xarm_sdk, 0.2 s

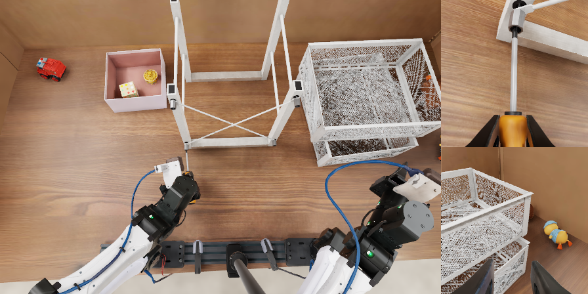R 175 -405 259, 74 -64 -19, -65 -76 0, 29. L 220 138 67, 71 -16 -69, 11 -94 33, 20. Camera 19 47 893, 33 -1 -94, -2 -100 0
right.set_servo_cartesian([175.3, -404.6, 259.2, 178.9, -79.3, -39.8])
right.set_gripper_position(254)
left.set_servo_cartesian([220.5, 138.3, 67.1, 154.4, -40.2, 24.1])
left.set_gripper_position(179)

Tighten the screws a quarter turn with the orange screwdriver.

right.set_servo_cartesian([175.4, -404.7, 259.2, 179.1, -79.2, -40.0])
right.set_gripper_position(246)
left.set_servo_cartesian([224.7, 135.2, 69.1, 154.5, -40.2, 24.1])
left.set_gripper_position(0)
